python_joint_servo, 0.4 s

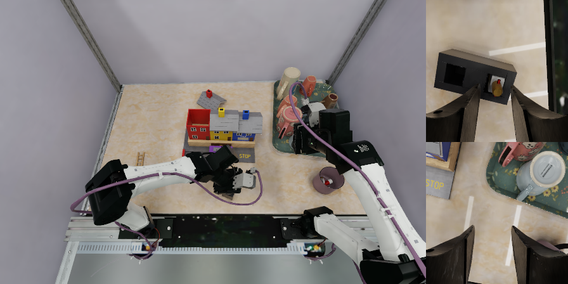R joints 11 54 59 -50 1 0, 256 -259 211, 69 13 -71, 18 -98 0, 43. L joints -61 90 57 -29 20 33, 137 -17 69, -9 -56 -82, -99 15 1, 34. Camera -110 21 863, 50 3 -87, 0 -100 -3
right.servo_j([0.194, 0.951, 1.035, -0.877, 0.021, -0.003])
right.gripper.move(0.043)
left.servo_j([-1.062, 1.567, 0.991, -0.510, 0.356, 0.570])
left.gripper.move(0.034)

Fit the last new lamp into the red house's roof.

right.servo_j([0.230, 0.869, 0.990, -0.705, -0.048, 0.005])
right.gripper.move(0.042)
left.gripper.move(0.000)
